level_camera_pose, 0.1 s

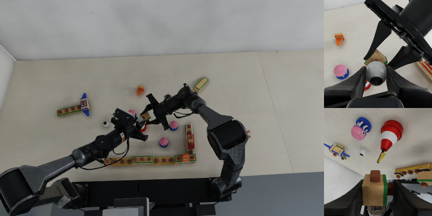R -63 867 328, -75 65 -15, 47 36 -80, 43. L -91 835 299, 46 63 63, 85 -11 -51, 30. Camera 1013, 1 92 40, 100 -1 0
R484717332425565485547536420043 L477709325546563563585489449030

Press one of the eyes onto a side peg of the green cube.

R484717332425565485547536420000 L477710325545564562585489449000
